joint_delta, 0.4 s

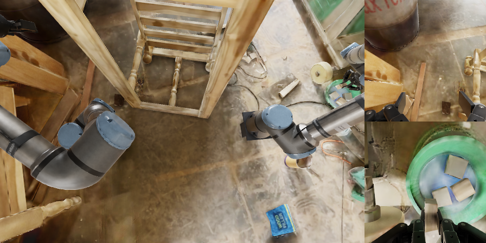R joints -149 -129 -102 -39 90 19, 208 -1053 116, 0 0 -100, -98 -21 0, 22. L joints -45 -54 -110 -85 70 41, 378 522 605, 48 -1 -88, 0 -100 2, 88. Camera -151 -25 1229, 20 -1 -98, -10 -100 -1

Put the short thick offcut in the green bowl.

R481439594466500513478 L500500500500500500501
